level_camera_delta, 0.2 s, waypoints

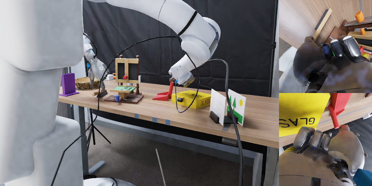R 215 221 1236, -36 62 70, -89 0 -46, 40, tips -49 -141 237, -45 -188 236, -20 -146 137, 1 -147 132, 19 -153 122. L -248 268 1237, -18 87 45, 93 30 -22, 42, tips -38 144 234, -36 195 235, -8 146 136, 12 148 131, 31 154 121. Camera 336, 0 23 97, 100 -1 0

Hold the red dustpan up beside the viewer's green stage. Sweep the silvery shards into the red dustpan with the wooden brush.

R497504506500500500503t500500500i500500500 L498506503500500500502t500500500i500500500m500500500r500500500
